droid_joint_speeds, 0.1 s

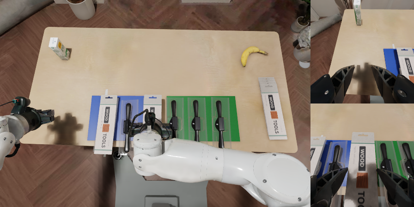R joints -14 -78 -11 -94 134 1 -76, 436 66 87, 49 2 -87, 6 -100 0, 73. L joints 10 -2 6 -96 -101 43 15, 450 470 140, 50 3 -86, 6 -100 0, 42. Camera 293 32 854, 29 3 -96, 7 -100 -1

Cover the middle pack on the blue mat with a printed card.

[0.21, -0.12, -0.25, 0.06, 0.28, -0.18, 0.15, 0.15, 0.00, 0.00, 0.00, 0.00, 0.00, 0.00, 0.00, 0.47]
